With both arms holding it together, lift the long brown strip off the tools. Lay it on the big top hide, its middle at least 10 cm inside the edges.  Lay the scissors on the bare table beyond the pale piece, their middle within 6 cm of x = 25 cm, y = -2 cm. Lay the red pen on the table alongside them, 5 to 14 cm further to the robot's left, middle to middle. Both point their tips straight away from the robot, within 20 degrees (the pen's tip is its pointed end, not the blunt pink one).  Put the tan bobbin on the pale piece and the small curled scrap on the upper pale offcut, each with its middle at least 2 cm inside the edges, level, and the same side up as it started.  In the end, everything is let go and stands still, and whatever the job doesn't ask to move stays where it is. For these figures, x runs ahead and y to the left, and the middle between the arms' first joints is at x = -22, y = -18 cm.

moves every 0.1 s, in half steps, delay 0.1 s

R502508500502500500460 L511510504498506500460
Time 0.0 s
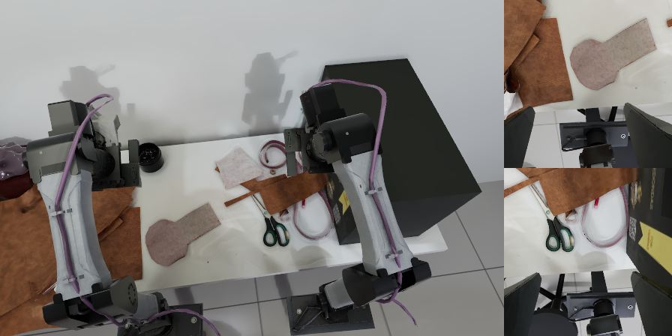C558 R528660351499590544600498505087 L417659339498589545599497510087

R504514503506502501460 L525518510498512502460
R510534502512504500460 L553542521495526503477
R516542499520506499478 L578558532493538505500
R525556494527508499486 L594570532491546507500
R531566495531510497500 L595572535490550508500
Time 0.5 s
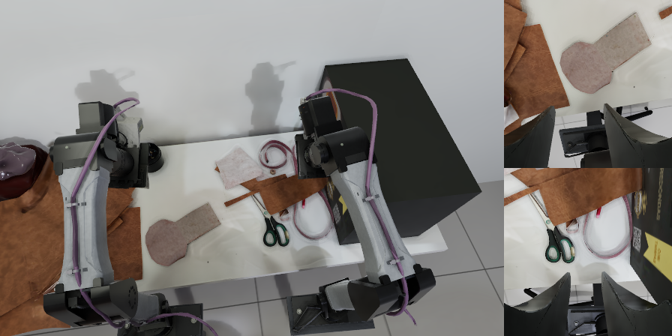C558 R528668353498587550600499505028 L426666343504591542600498496047

R535576496531514495500 L595578537488552508500
R539580497529516495500 L595582537488552508500
R543582499529516495500 L595580537490552508500
R543582499529518495500 L597578535490554508500
R543582499529516495500 L597578535490554508500
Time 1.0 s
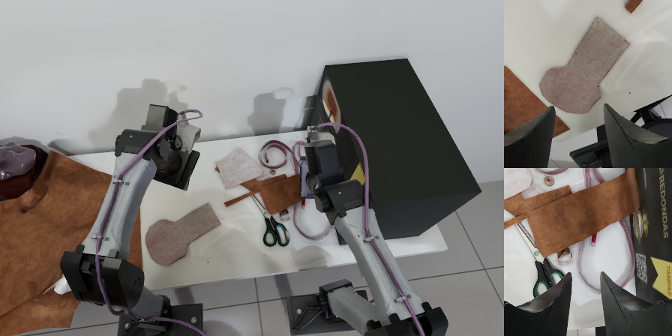C558 R532687355501571571600500498027 L449684353514594531591500458047

R540582501529516495500 L597580537488556508500
R542584505527516495500 L599580537488556508500
R541584509527514495500 L604574542493556505500
R542582515526512492500 L605566551498558502500
R541578519524510492500 L603566550498558500500
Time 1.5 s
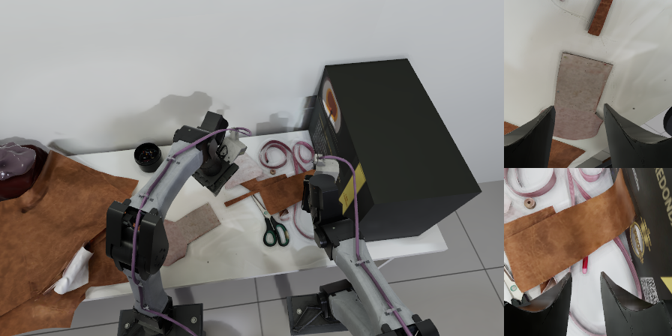C558 R537704359506551586600503491027 L468703360515598514571500429047

R537568521518508491500 L586576543496554501500
R531564518512506492500 L571584535496548501500
R524546512505504493500 L549564525500538500500
R517532507501502494500 L535544520502528498500
R512516502 L526514517505518495500
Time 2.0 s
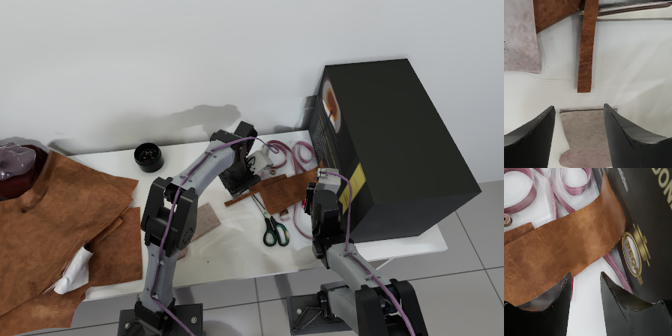C558 R542714364511541591599502488027 L479720366513599505550498413047

R508506499 L520502512503512494500
R505502497 L517498509503508494500
R504502499 L517498509503506494500
R504502499 L517498507501506494500
R504502499 L517498507501504494500
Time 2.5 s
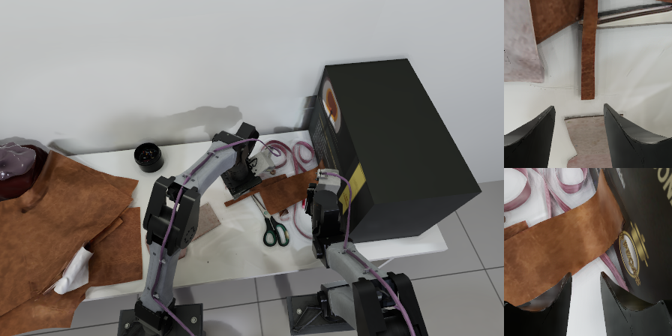C558 R543715364511541591599501487027 L479721367514599505547498412047

L517496507501504496500
L513494504
L508496503
hold
hold
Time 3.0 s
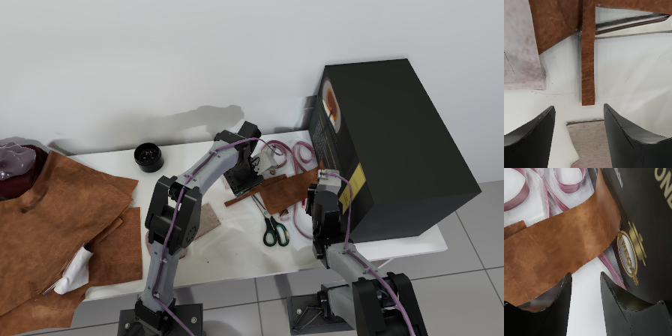C558 R543715364511541591599500487027 L481721368516599506545498411047

hold
L503502496500500500490
L507502495500500500490
L512510490500500500494
L516516489
L512526488
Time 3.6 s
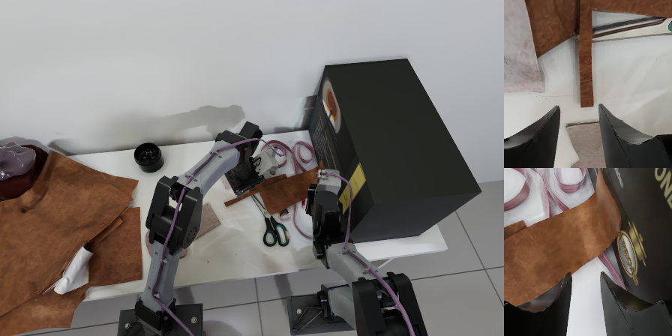C558 R543715364511540591599500487027 L483721368517598507544499410037

L505538483
L497548481493496503500
L493552481493496505500
L491552482493496505500
L491550480493496505500
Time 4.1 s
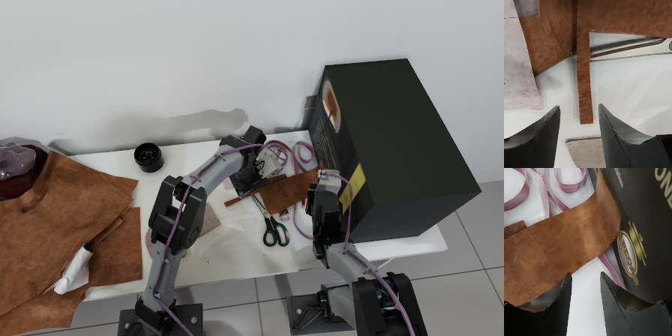C558 R543715364511541591599500487027 L485726368518598508543500410037

L489548482493496503500
L489548482495496503500
L487542483493496503500
L487534482493496505500
L489526484493496505484
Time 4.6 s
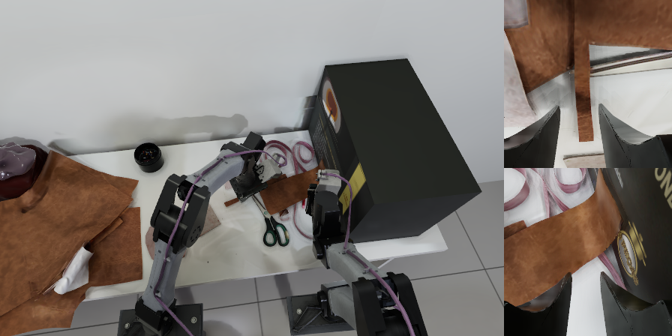C558 R543715364511541591599500487027 L485732368517598508543499410037

L488520486495496503484
L488518486495496503491
L488518486495496503500
L489516484495496503500
L489516484495496503500
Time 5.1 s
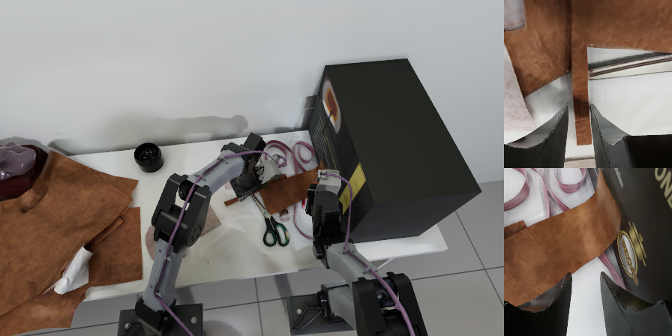C558 R543715364511541591599500487027 L485732368517598508543499410021

L489516484495496503479
L489516484495496503479
L486516489497498506488
L486516489497498506488
L486516489497498506488
L486516489
L486516489
L486516489
L486516489
L486516489
L486516489
L486516489
L486516489
L492498497
L502480502499498504490
L499480508
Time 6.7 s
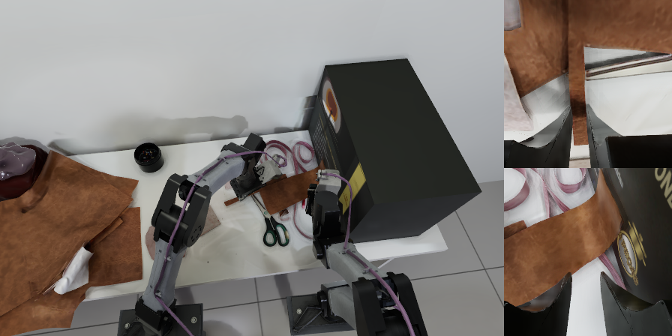C558 R543715364511541591599500487027 L485732367517598505544497410013

L494484511504502501490
L482492511504506503490
L469496513502510502490
L459498513502514502490
L449502513499516504490
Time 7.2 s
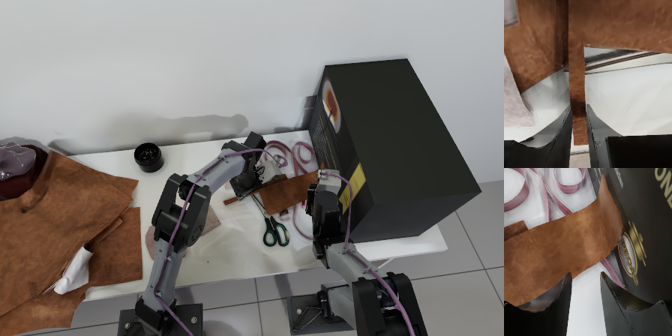C558 R543715364511541591599500487027 L484731368517598505540498408013

L452506510499514504490
L461510503500512502490
L472512495498510502490
L477512494498506502490
L481508495
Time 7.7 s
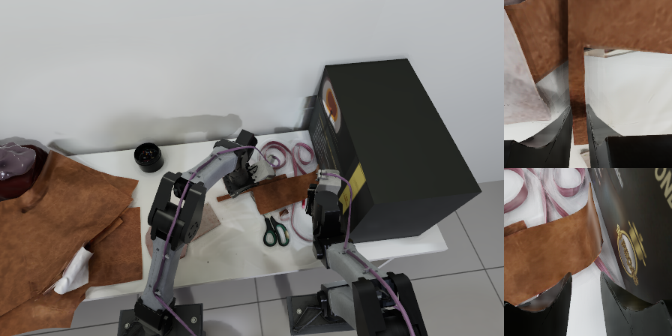C558 R543715364511541591599500487027 L479732370517598504534498406013

L481506495
L481504495
L483506495
L483506495
L483504493
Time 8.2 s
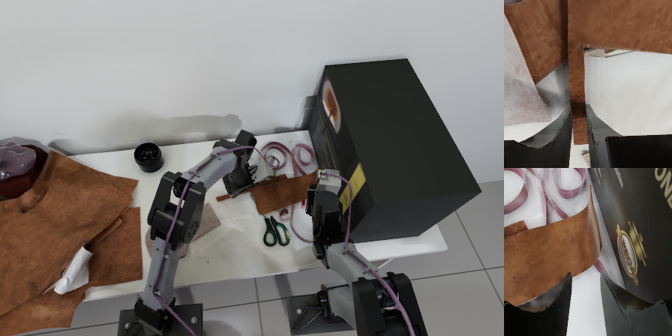C558 R543715364511541591599500487027 L479732370518598504533498405013

L483504495
L483504495
L485504495
L487504496
L487504496
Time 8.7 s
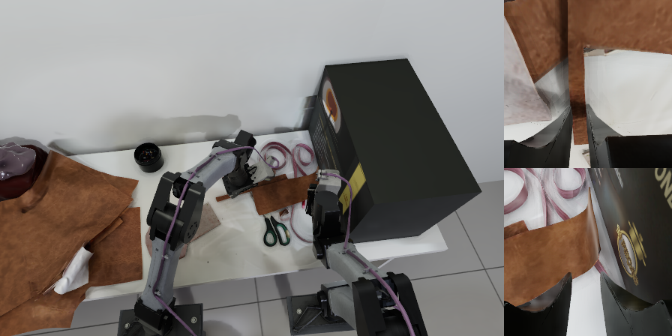C558 R543715364511541591599500487027 L479732370518598504532498405013

L489504496
L489504496
L490504496
L490504496
R504504499500504500500 L490504498
R509510497500506500500 L490504498
R515518496500508500500 L490504498
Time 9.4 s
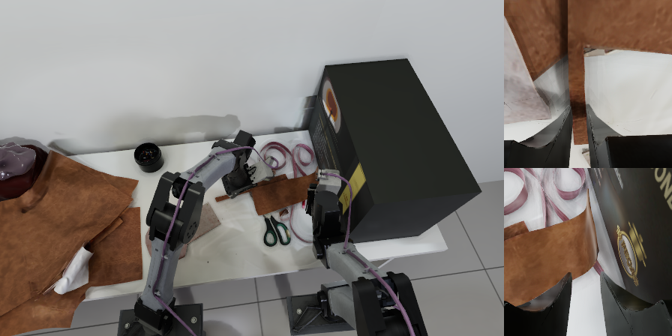C558 R543715365511540591599501487027 L478732369518598504532498405013

R521524496498512500500 L490504498
R522522502498512500500 L490504498
R519516507498510500500 L490504498
R517510519498508500500 L490504498
R513502531500506500500 L490504498
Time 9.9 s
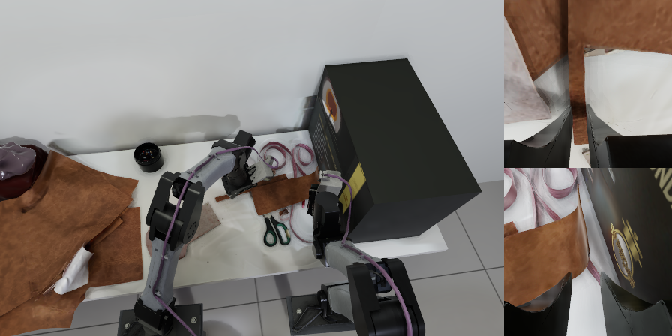C558 R546720365515541590599500484027 L478732369518598504532498405013

R511492544 L490504496
R507482552506504501500 L490504498
R504482545 L490504498
R502484535 L490504498
R502484525504500501487 L490504498
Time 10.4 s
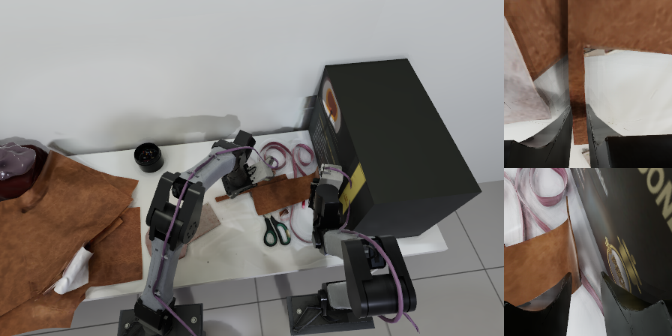C558 R548721371518542589598499480027 L478732369518598504532498405013

R499484520504498501487 L490504498
R497484516504498501492 L492504499
R504484515 L492504499
R505484515 L492504499
R506484513 L490504498
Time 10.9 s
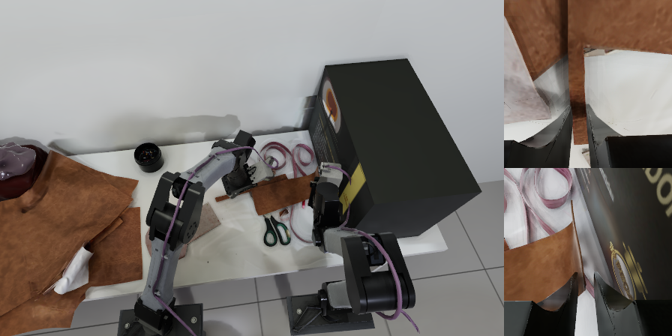C558 R547720373516542590598501482014 L478732369518598504532498405013

R504488511504502499486 L492504499
R501496504500502498486 L492504499
R508498501501506496500 L492504499
R510498500501506496500 L494504499
R510498500501506496500 L494504497
R510498500501506496497 L494504497
R510498500501506496497 L494504497
R510498500501506496497 L494504497
R510498500501506496497 L494504497
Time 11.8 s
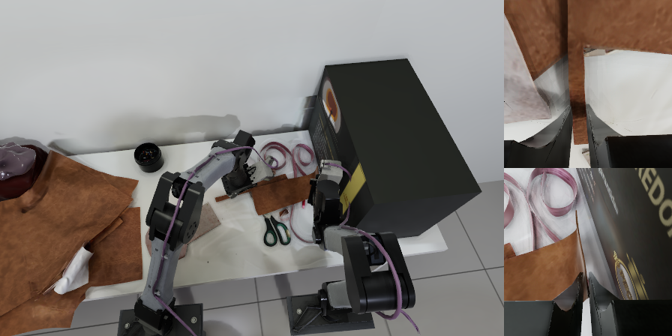C558 R546719374514541590599502484005 L478732370518598504532498405013

R510498500500506498497 L492504497
R510498500 L492504497
R508498499 L492504497
R508498499 L494504497
R508500499 L494504497
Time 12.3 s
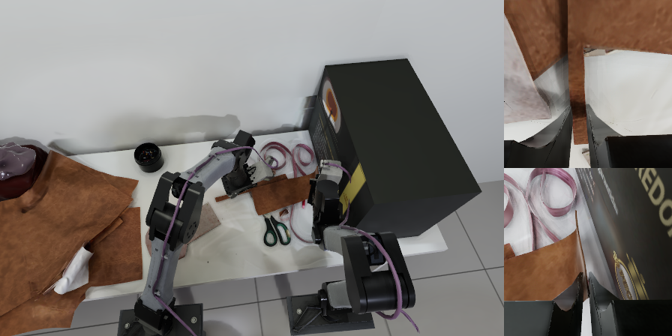C558 R546719374515540590599501483005 L478732370518598504532498405013

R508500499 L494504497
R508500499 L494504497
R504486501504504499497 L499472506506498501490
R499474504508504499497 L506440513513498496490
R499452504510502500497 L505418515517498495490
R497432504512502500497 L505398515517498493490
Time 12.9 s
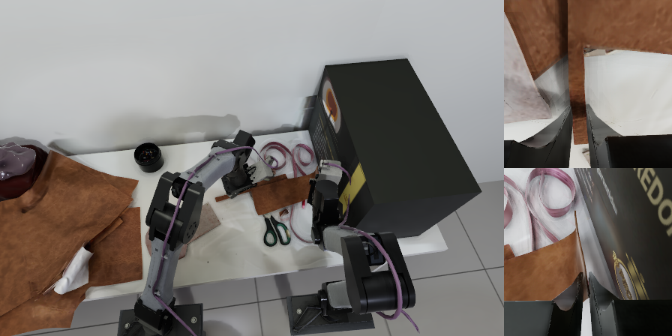C558 R546717374516540590598501482005 L478731370518598505532499405013

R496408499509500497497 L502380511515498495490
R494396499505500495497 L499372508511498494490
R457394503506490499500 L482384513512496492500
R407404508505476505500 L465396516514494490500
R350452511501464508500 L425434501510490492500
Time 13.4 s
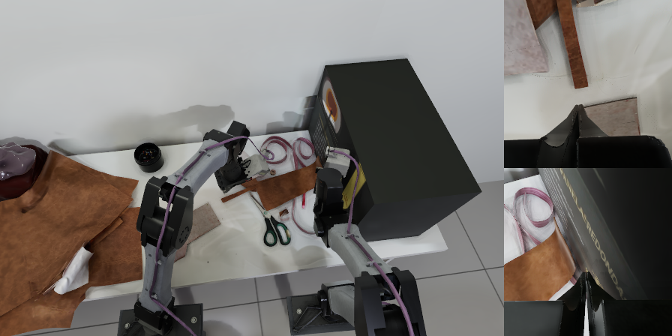C558 R549699373529537588596492472000 L471717366515599502536496407000

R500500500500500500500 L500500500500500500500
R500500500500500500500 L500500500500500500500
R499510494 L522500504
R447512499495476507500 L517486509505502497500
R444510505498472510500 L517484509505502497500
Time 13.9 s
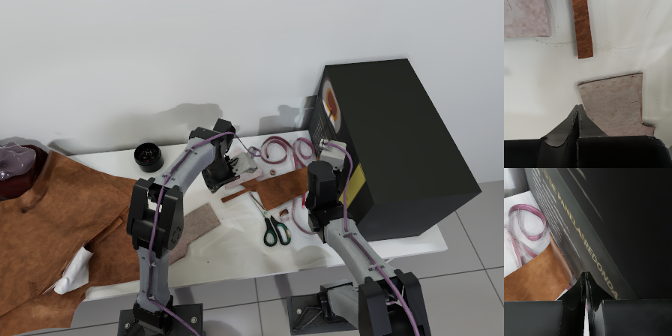C558 R552695373540533585591487462000 L465717365514599501539495408000

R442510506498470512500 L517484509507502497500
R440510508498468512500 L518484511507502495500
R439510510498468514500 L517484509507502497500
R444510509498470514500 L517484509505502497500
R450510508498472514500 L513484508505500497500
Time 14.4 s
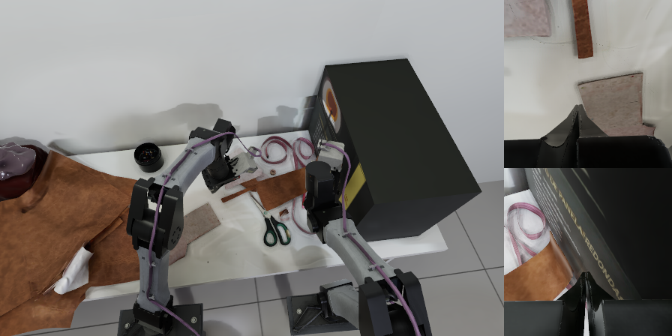C558 R550695373539534586592486464000 L465717366514599501539495408000

R456508507498476512500 L512486510505500497500
R464508506498480510500 L509490506
R471508505499484508500 L508494503
R479506503499488508500 L506496501
R486506502499490506500 L504498499
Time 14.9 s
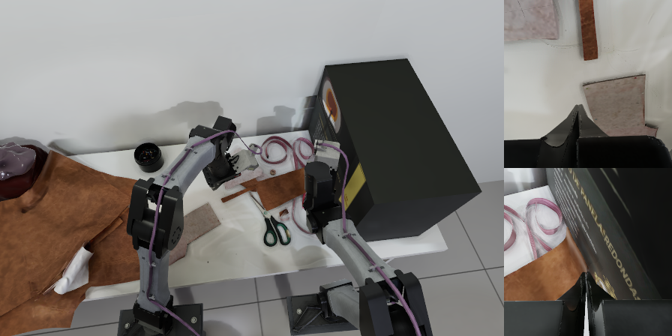C558 R545695374530536589595489472000 L466715367515599503538497408000

R492504501499494504500
R498504500
R502504498
R504504499
R506504499
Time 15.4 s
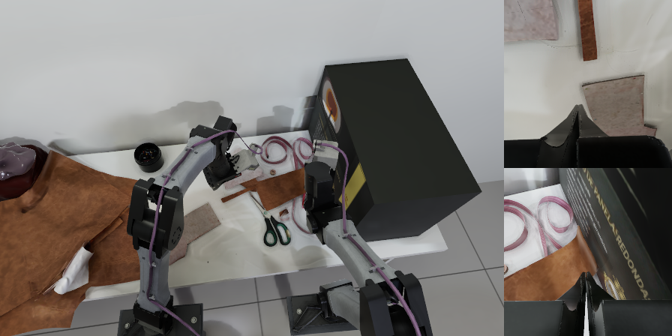C558 R544695374526536589597491475000 L466715367515599503539497408000

R506504499
R503506496500500500526 L518502503502498498534
R499510492500498502526 L535504506503496496534
R494516487499492504519 L565512511505494497523
R489518482499488508500 L584522517505490497500
R480528474498480512500 L578540516502488498500
R477536468498476514500 L563550511500488498500
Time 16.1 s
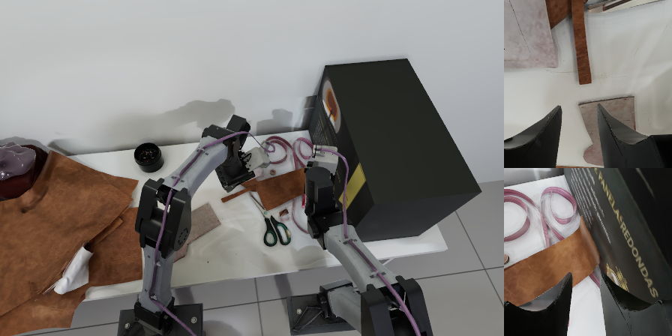C558 R542699371520538590598494480026 L479716369518598507540499408034

R474546465497472516500 L533556510500488500500
R469548466497470518500 L515560509500492502500
R472556475496474513500 L500564502497494504500
R475560481496480511500 L489572492493496507500
R484558489497486508500 L484572485490498508500
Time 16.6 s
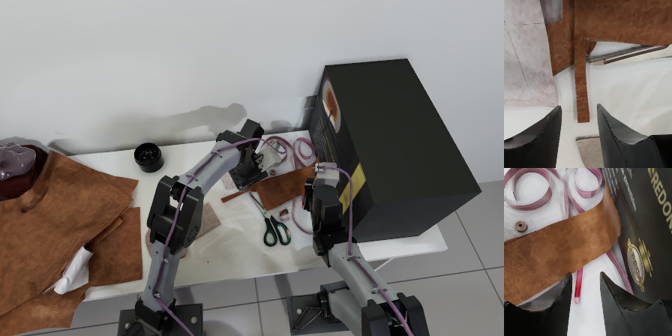C558 R538707364504539592600502495026 L485722372521597512543502410034

R492562490493492503500 L483568483490498508500
R497548493494496501500 L482556485493498507500
R499536496 L484548485493498507500
R500520498 L484540485493500507486
R502514498 L484536487493500507486
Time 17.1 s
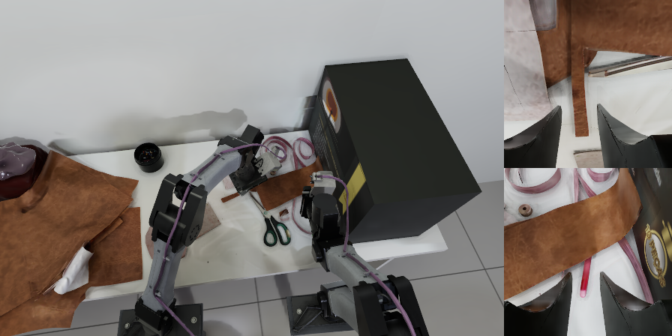C558 R536716363499540591600504499026 L485727372521597511544501410028

R502510498 L484536485493500507492
R502508498 L484536487493500507500
R502510498 L484536487493500507500
R502508500 L486530489495500507500
R502508500 L489516494497500506480
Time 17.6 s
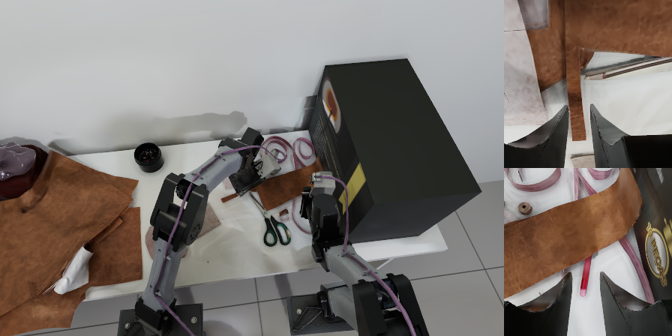C558 R536716363499541591600504499026 L484731370519598508544499410021

R502504500 L492504501501498504480
L496502501502500502493
L496502499
L496500499
hold
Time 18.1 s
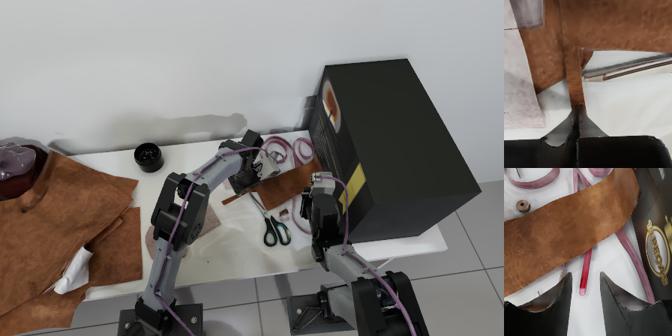C558 R537717363499542591600504499026 L484732370518598508544499410000

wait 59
R502500500 L500484502502500498500
R504500501500502500500 L500468502
R508498499500504498500 L501460504505500497500
R512498500500506498500 L503452509507500495500
R518498501501510496500 L506444511509500495500
R526496502501514494500 L508436512509500493500
R528496503501516494500 L507426516510500492540
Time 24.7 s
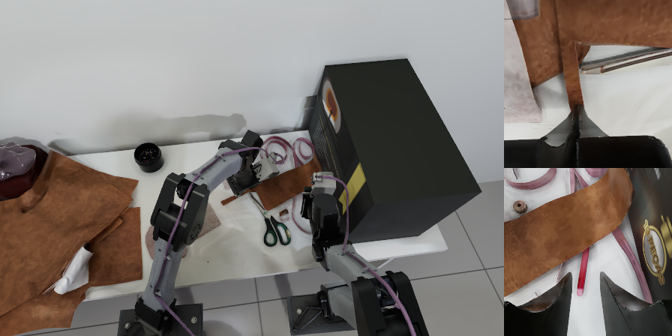C558 R538717363501541591600504497026 L482731368514599505544498410000

R530494503503516494500 L506418521512500490540
R528494503503516494500 L508422526512500490528
R524496502501514494500 L505430527510502492500
R520498501501512496500 L505438527510502492500
R516498501501510496500 L505442529512500490500
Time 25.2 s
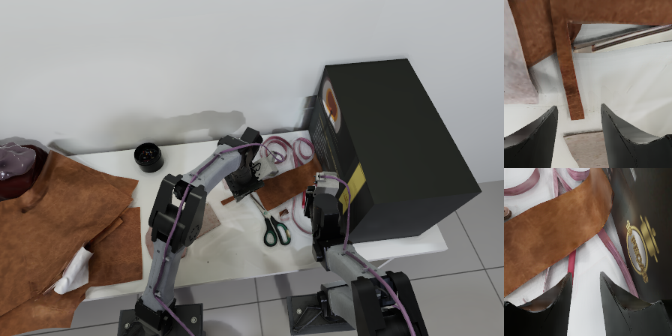C558 R541717363508541591600501490026 L481725367513599503544497410041

R512496502500506498500 L507450528512500490500
R510496502500506498500 L510452526512500490500
R508496501 L512452526512500490500
R506496501 L512452526512500490500
R506496503 L512452526512500490500
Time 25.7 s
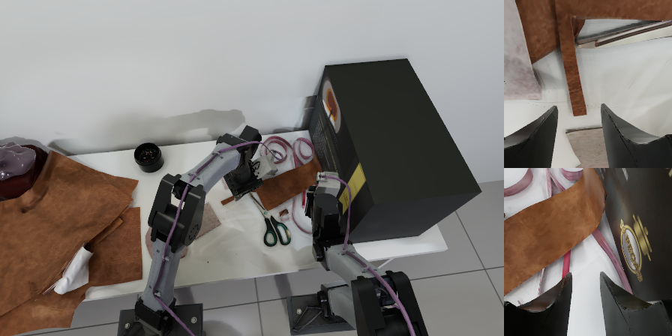C558 R543717363511540591599500488026 L480725367513599504544497410041

R502496502 L510454524512500490500
R500496502 L509460520510500492500
R500496502 L508470512505500493500
R497494504 L507484505503500494500
R497494504 L504498499
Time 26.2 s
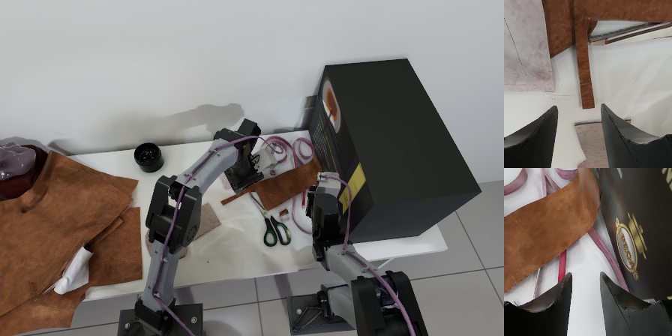C558 R543717363512541590599500487026 L481719370516598509544501410041

R497494504 L503502496
R497494504 L501504496
R499494504 L500504498
R500496502 L498504498
L498504498
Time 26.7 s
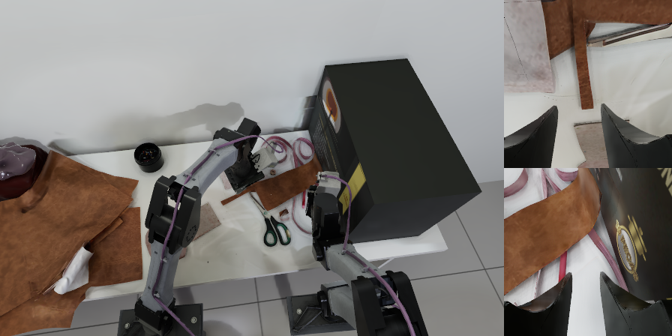C558 R543716363512540591599500487026 L482719370518598508544500410041

hold
L498504498
L498504498
L498504498
L498504498
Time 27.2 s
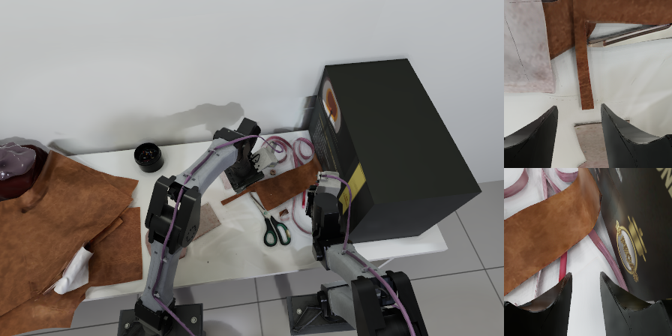C558 R543716363512540591599500487026 L482719370518598508544500410041

L498502498
hold
hold
hold
hold
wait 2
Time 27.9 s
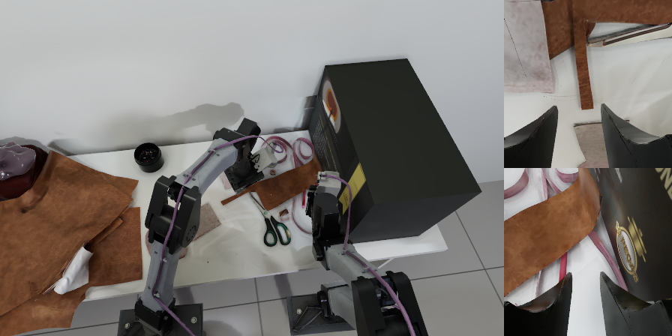C558 R543716363512540591599500487026 L482719370518598508544500410041

hold
hold
hold
hold
hold
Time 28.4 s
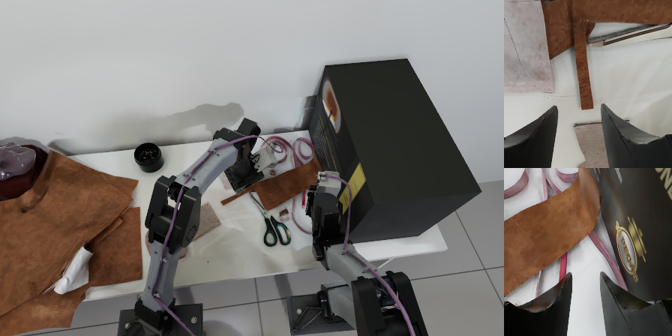C558 R543716363512540591599500487026 L482719370518598508544500410041

hold
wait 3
L499516494498496502494
L496530487495490503494
L496550485495488503500
L500564490495488503500
